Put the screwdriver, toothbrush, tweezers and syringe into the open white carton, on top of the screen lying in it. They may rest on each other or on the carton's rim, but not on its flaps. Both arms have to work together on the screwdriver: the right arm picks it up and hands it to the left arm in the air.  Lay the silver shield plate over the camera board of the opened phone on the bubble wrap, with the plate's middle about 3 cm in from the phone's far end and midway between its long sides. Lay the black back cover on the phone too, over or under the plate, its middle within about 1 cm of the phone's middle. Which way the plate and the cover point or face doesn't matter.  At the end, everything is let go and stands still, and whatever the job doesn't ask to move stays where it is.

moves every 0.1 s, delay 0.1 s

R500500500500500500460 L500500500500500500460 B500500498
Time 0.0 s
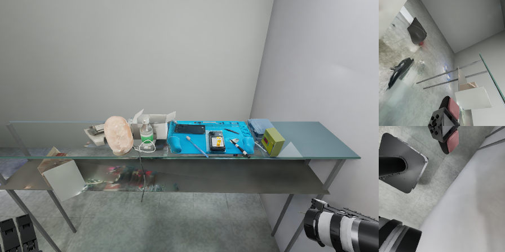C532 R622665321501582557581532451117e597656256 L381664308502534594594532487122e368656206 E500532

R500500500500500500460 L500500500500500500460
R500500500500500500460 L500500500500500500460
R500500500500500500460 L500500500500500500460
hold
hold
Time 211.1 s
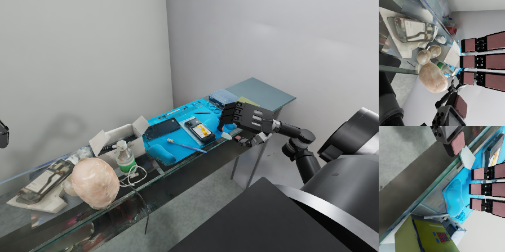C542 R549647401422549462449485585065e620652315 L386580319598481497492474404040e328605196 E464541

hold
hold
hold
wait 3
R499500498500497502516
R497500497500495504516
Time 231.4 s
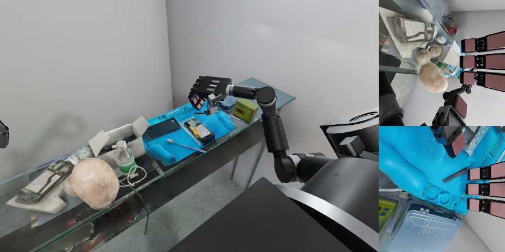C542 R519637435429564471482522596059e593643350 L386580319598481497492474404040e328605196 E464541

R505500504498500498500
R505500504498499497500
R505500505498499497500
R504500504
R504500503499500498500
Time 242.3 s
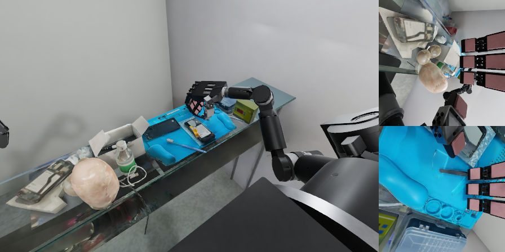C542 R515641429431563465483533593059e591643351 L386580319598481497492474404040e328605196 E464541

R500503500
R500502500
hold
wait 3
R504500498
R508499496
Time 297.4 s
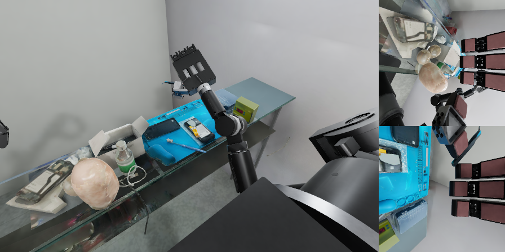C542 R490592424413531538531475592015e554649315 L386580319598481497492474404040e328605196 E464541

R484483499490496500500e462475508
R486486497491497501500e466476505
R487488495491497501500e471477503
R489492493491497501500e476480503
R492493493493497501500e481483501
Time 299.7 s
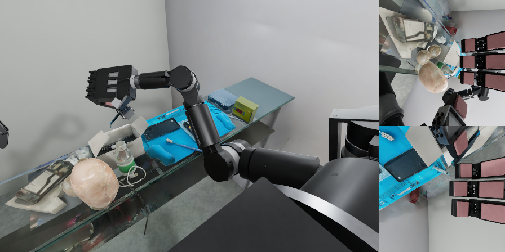C542 R431606390457585469440499580015e526619337 L386580319598481497493474404040e328605196 E464541

R494510488502490494500e498492508
R498503496501497498500e500497503
hold
hold
hold
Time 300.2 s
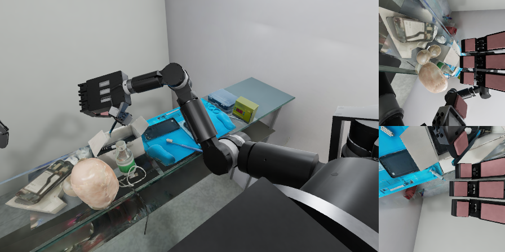C542 R429610386468588466430502572015e525616341 L386580319598481497493474404040e328605196 E464541

hold
R500505499502498502500
R500509498504496504500
R500511497503496504500
R500510497502497504500
R500509499
R500508499
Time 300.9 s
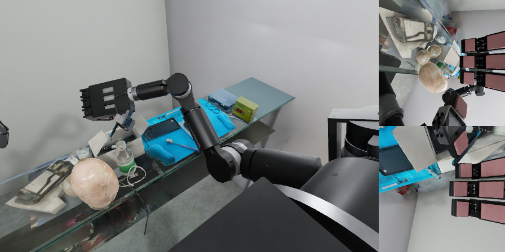C542 R429614385464588469427494568015e528622338 L386580319598481497493474404040e328605196 E464541

R500507499e506504504
R500507500e506504505
R500507501
R500505499
R500504499
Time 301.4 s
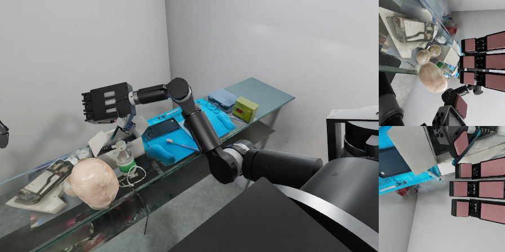C542 R429618385464588469427494568015e530624338 L386580319598481497493474404040e328605196 E464541

R500504500
R500504500
R500504499
R500504499
R500503500
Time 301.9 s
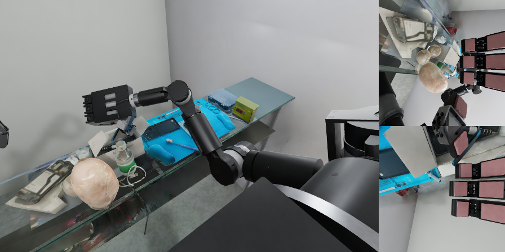C542 R429620385464588469427494568015e531625338 L386580319598481497493474404040e328605196 E464541

R500502500e504501505
R500502500e504501505
R500503501
R499503500
R500503499
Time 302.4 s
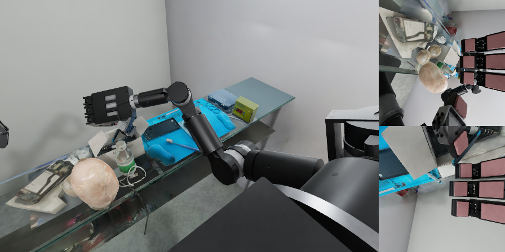C542 R428621385464588469427494568015e532626338 L386580319598481497493474404040e328605196 E464541

R500502499
R500502500
R500503500
R500503499
R500502499
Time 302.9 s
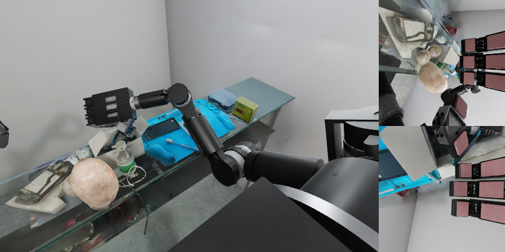C542 R428622385464588469427494568015e532626338 L386580319598481497493474404040e328605196 E464541

hold
hold
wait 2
R500500500500500500519
R500500500500500500519
R500500500500500500505
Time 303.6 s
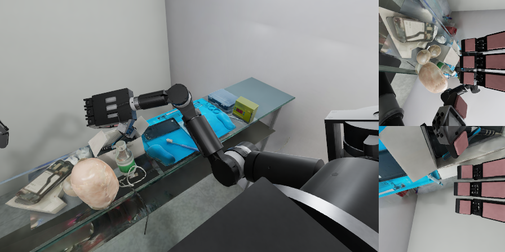C542 R428622384464588469427494568031e532627338 L386580319598481497493474404040e328605196 E464541

hold
hold
hold
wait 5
R500494500
R500488500
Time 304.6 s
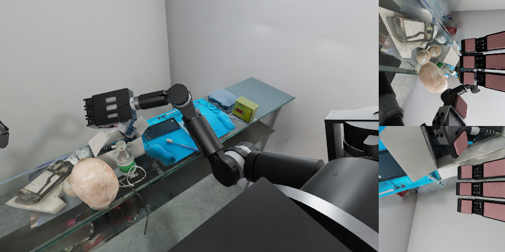C542 R428622384464588469427494568033e532626338 L386580319598481497493474404040e328605196 E464541

R500486501
R500486501
R500492500
R500497500
hold
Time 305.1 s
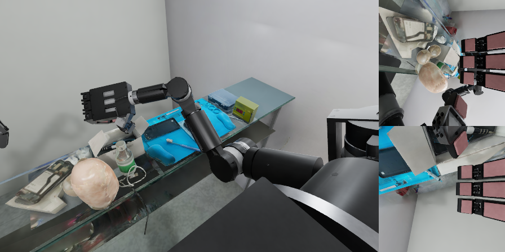C542 R428617384464588469427494568033e531623340 L386580319598481497493474404040e328605196 E464541

hold
R500494500500500500538
R500488500500500500538
R500487500500500500512
R500493500
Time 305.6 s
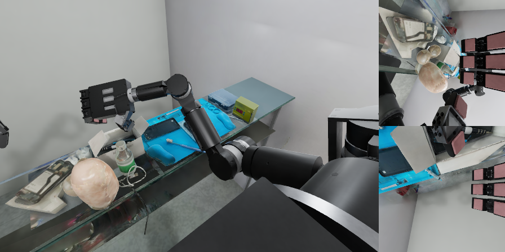C542 R428614384464588469427494568072e530622341 L386580319598481497493474404040e328605196 E464541

hold
hold
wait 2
R500500502501500501500e501501500
R500499507502502502500e504505500
R501498512504504504500e508509501
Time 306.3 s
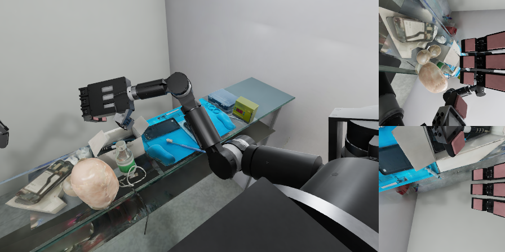C542 R428612385463588470427492568071e531622341 L386580319598481497493474404040e328605196 E464541

R502496517506506507500e513515500
R504496520507508509500e517519499
R506494521509509511500e521522498
R510492519510509512500e525524497
R514492515510509512500e527525495
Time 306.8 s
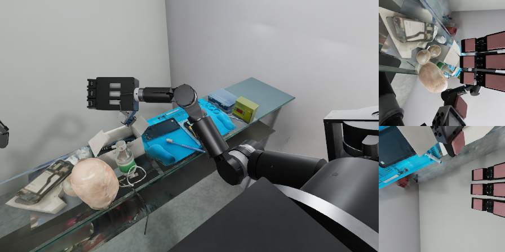C542 R430608395445583488440471575071e539631340 L386580319598481497493474404040e328605196 E464541

R517491511510510512500e530526494
R520491506510510513500e533526493
R524491500510508513500e536526491
R528493494508508513500e538524490
R530495489507508513500e539523489
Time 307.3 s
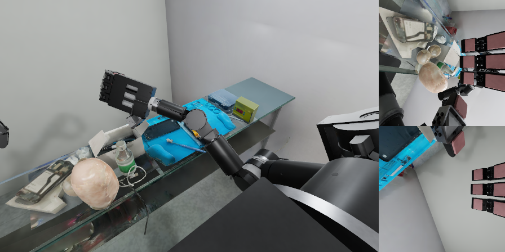C542 R441601399426566515465444575071e556644336 L386580319598481497492474404040e328605196 E464541

R532497485506506512500e539520488
R533500482503506511500e538517487
R533503481501506510500e536514487
R533503482502505509500e535512488
R531505484501504508500e532509489
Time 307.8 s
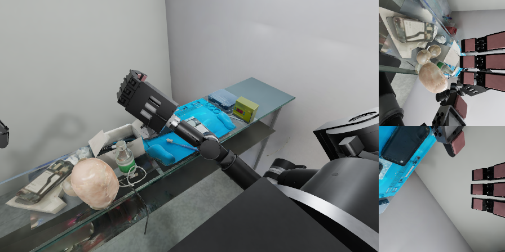C542 R458599390416546529488433573071e575654330 L386580319598481497492474404040e328605196 E464541

R527506485499504507500e526507490
R522506488498503505500e521505493
R515507490497501503500e516503495
R509503495e509502497
R503502498e504501498
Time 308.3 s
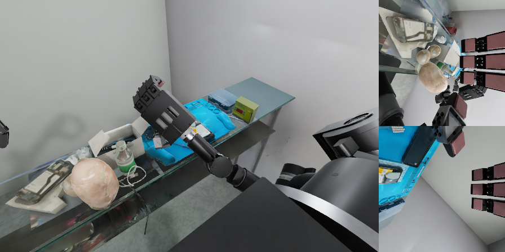C542 R470601384414538533499433574071e587657326 L386580319598481497492474404040e328605196 E464541

R501501500
hold
hold
hold
R501499504498502503500e496500499
R503499514491507508500e483502489
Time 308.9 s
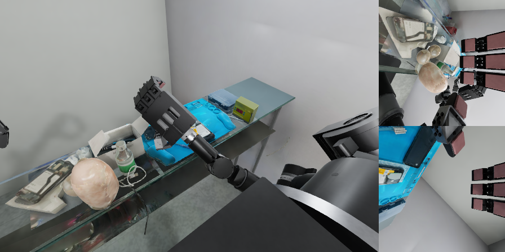C542 R471602384414538534500434575071e586657324 L386580319598481497492474404040e328605196 E464541

R507505526483512512500e467503475
R509522531474517514500e456501464
R510545527468520512500e450497457
R506565512464518508500e452493455
R502573496465515503500e458489457
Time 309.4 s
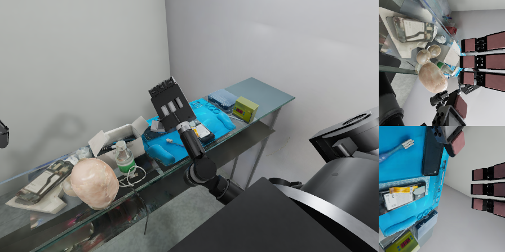C542 R476616397418537544536474590071e568657310 L386580319598481497492474404040e328605196 E464541

R497566484471510500500e467489465
R497540484482505499500e481492479
R498515492493502499500e492496492
R498502498
hold
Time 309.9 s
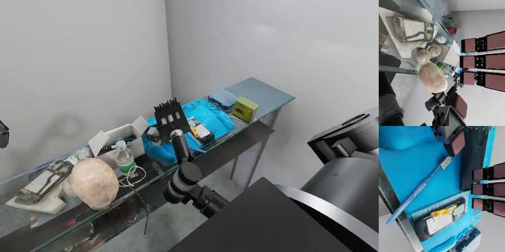C542 R476638393424552539548506587071e555653297 L386580319598481497492474404040e328605196 E464541

hold
hold
R501504498500499500461
R502508496500499500461
R502510497
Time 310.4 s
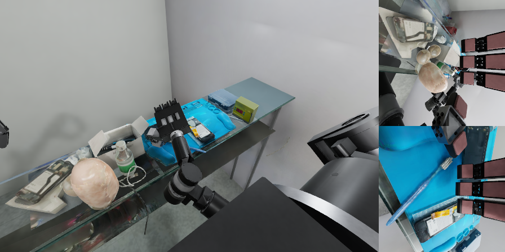C542 R476639392424552538548506588030e556653297 L386580319598481497492474404040e328605196 E464541

R501511499
R500507500e507503512
R500506500e507503513
R500507501
R501507501
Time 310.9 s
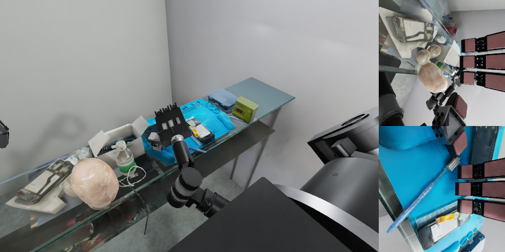C542 R476644392423552538548506588032e560655300 L386580319598481497492474404040e328605196 E464541

R502504503501503500500
R503501505502505500500
R502500504501503499500
R501500503501503499500
R502500504501505500500e497499511
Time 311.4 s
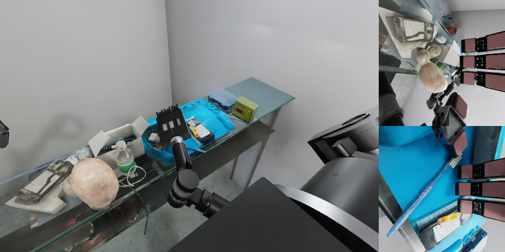C542 R478645393426552543552504585032e559655301 L386580319598481497492474404040e328605196 E464541

R502500504501504499500e498499512
R501499504502502498500
R502500504501502498500
R502500504501503498500
R501500503501502498500
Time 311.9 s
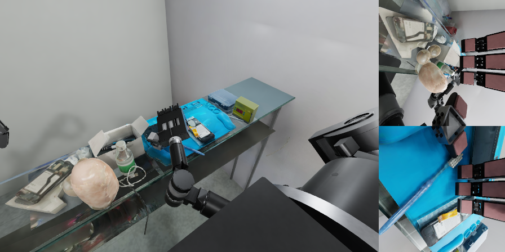C542 R479646395430553549558501582032e558654305 L386580319598481497492474404040e328605196 E464541

R501500502501502498500
R501500502
R501500502
R501500502500501499500e499499508
R501500502500502498500e497498509
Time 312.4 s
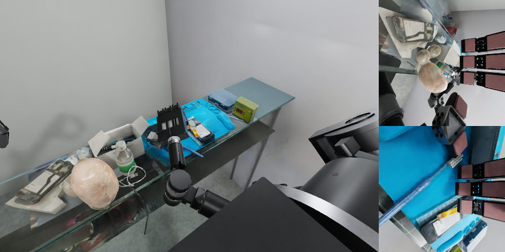C542 R479646397433554551560499580032e556654306 L386580319598481497492474404040e328605196 E464541

R501499502501502499500
R501499502501502499500
R501500502
R501500502500502499500
R502500502501503498500
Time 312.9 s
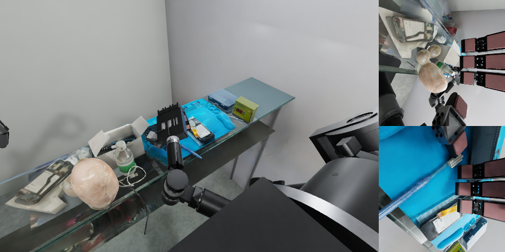C542 R480646398436555554563497578032e555653308 L386580319598481497492474404040e328605196 E464541

R501499502
R501500502500501499500
R501500501500502499500
Re499499507
Re501500507
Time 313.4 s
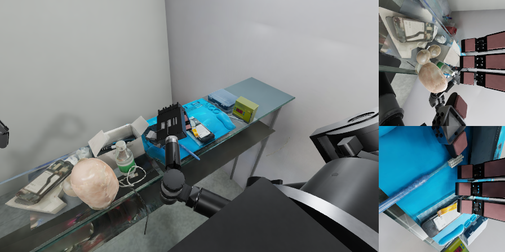C542 R481646398439556557565495576032e553652309 L386580319598481497492474404040e328605196 E464541

hold
hold
hold
hold
hold
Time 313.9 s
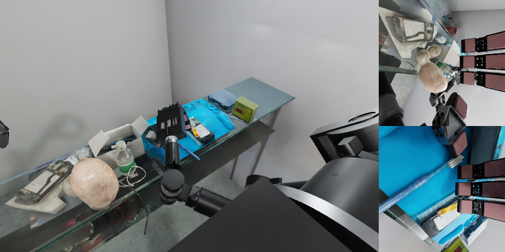C542 R481646398439556557565495576032e553652310 L386580319598481497492474404040e328605196 E464541

hold
hold
R500500500500500500485
R500500500500500500485
hold
hold
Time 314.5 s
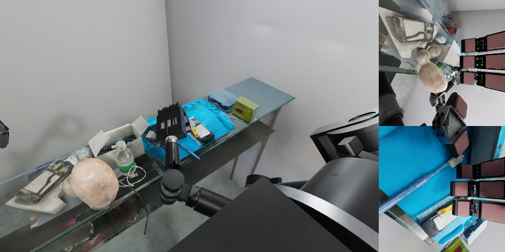C542 R481646398439556557565494575017e553652310 L386580319598481497492474404040e328605196 E464541

hold
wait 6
R500494500
R500488500
R499486500
R499488500
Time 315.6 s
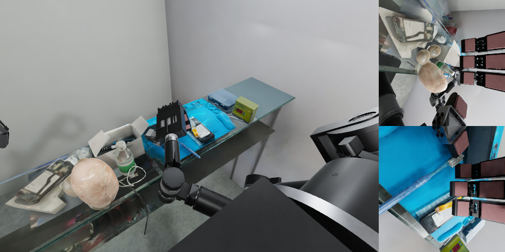C542 R481643398440556557565494575017e553652310 L386580319598481497492474404040e328605196 E464541

R499494500
hold
hold
hold
R500498500501500501500e501500500
R500492501502500503500e502501498
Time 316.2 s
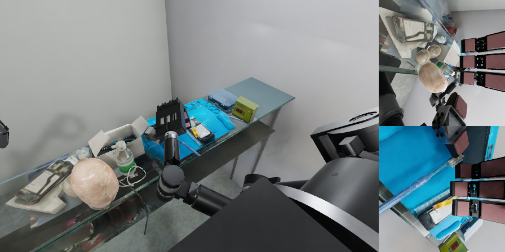C542 R481640398439555557565494575017e552651310 L386580319598481497492474404040e328605196 E464541

R500485501505500506500e504502497
R500479501507499510500e506503495
R501473501509499511500e508504493
R501468499511499512500e508504493
R501463497512497514500e509504492
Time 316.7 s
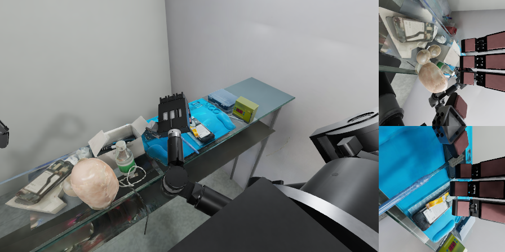C542 R480628399430536562565496576017e554652308 L386580319598481497492474404040e328605196 E464541

R503460495513496514500e511505491
R503459492514496513500e511505490
R503459489514495512500e511504489
R503459486514494511500e512504489
R502463484514493510500e512504490
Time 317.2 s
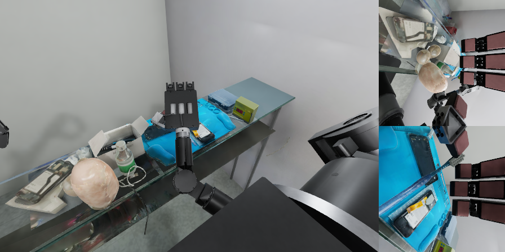C542 R480606394420500559559492580017e559655303 L386580319598481497492474404040e328605196 E464541

R500466482514492508500e513504489
R500471481512493505500e512503490
R499476481511493503500e511503490
R498480482510492502500e511502491
R498486484508494501500e510502492
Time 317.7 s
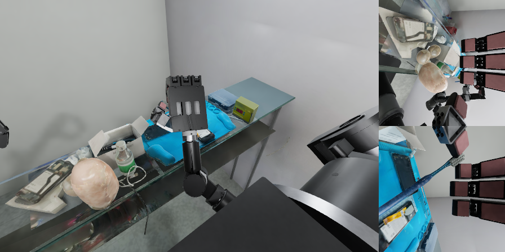C542 R479589384413477543548478585017e565656298 L386580319598481497492474404040e328605196 E464541

R498490486506495500500e507501493
R498493489505495500500e506501494
R499496492504497500500e505501496
R499499496e502500498
Re501500499
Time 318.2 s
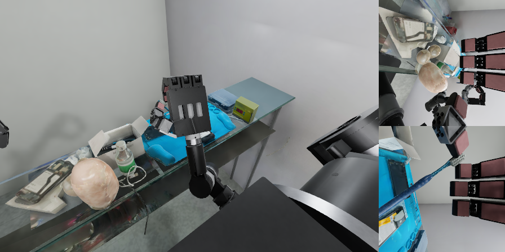C542 R478584378410472533540470587017e569657295 L386580319598481497492474404040e328605196 E464541

hold
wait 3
R500499500e501500501
R498498500501499500500e500500502
R495496499502497501500e499500504
R493495499502497502500e497500506
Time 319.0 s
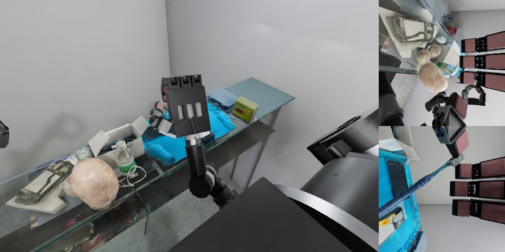C542 R477583377409472531539469587017e569657295 L386580319598481497492474404040e328605196 E464541

R491494499503497503500e496499507
R489492499504495503500e495499509
R487491498504494503500e495499511
R486490497505494503500e493498512
R483489496506493503500e492498513
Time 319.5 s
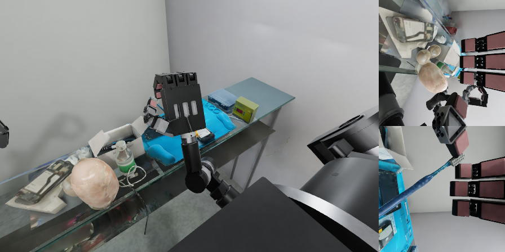C542 R471580376409465520532466588017e566657300 L386580319598481497492474404040e328605196 E464541

R482488496506492504500e491497515
R480488495506491504500e491496516
R479489493507490503500e491496517
R478489491507488502500e491495518
R477490491507488501500e491495519
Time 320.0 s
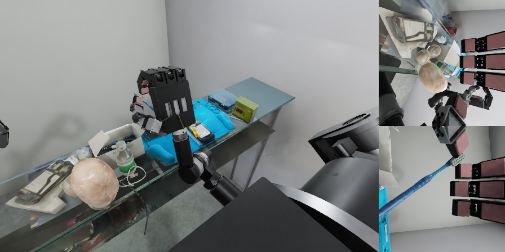C542 R460574372410457497518457588017e562655308 L386580319598481497492474404040e328605196 E464541

R476491490507487501500e489493519
R476492488507486501500e489493519
R476494488507486500500e489492520
R475497487507484499500e489491521
R476499487507484497500e489490521
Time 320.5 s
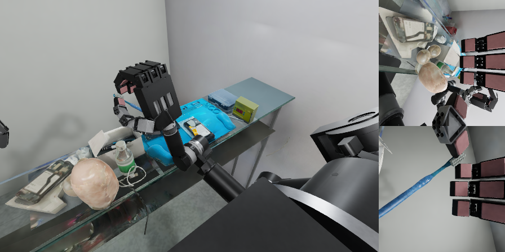C542 R446570365415458467493446584017e556651318 L386580319598481497492474404040e328605196 E464541

R477501487507484496500e489489520
R478503487506484496500e489489520
R479506488505484494500e489488520
R481508488504483493500e490487520
R483509490504483492500e490487520
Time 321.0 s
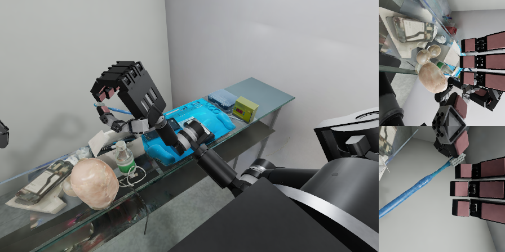C542 R434573357429471436462440570017e551645329 L386580319598481497492474404040e328605196 E464541

R484511491503484491500e490486519
R487511493502485491500e491486518
R489512493501485490500e491485518
R491512495501486489500e492486516
R493513497500486489500e492485516
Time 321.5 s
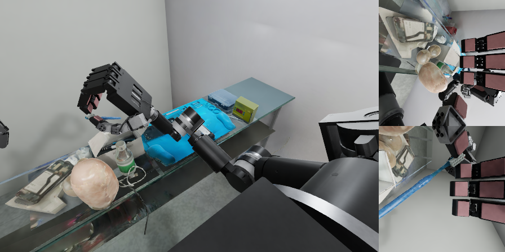C542 R426580351449484415431449551017e546638338 L386580319598481497492474404040e328605196 E464541

R496511499499488489500e493486515
R497511499499488488500e494486514
R498511500498489489500e493485514
R499509501498490490500e494487512
R500508502498491489500e494487511
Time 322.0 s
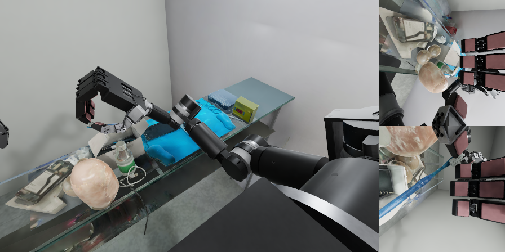C542 R425587350469490406411468533017e542630346 L386580319598481497492474404040e328605196 E464541

R501506503497492490500e496488510
R502506503497493491500e496489509
R502505503498494491500e497490508
R502503503498495493500e497492507
R502502502498496494500e498493505
